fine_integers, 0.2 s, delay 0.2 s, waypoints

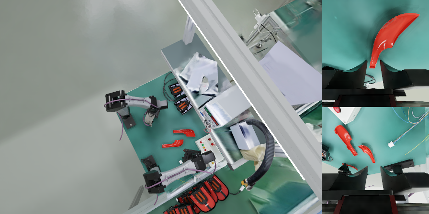R 236 -223 147, 5 14 -99, -62 -77 -14, 41. L 227 166 14, -2 -5 -100, -68 73 -3, 42. Camera 124 -100 1252, 11 20 -97, 88 -48 0
23567,-22344,14705,-28274,9891,-43,4100,22742,16591,1398,11348,-28903,677,4194

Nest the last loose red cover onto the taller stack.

23567,-22344,14705,-28308,9992,-60,4204,22689,16624,1088,11369,-28894,667,0
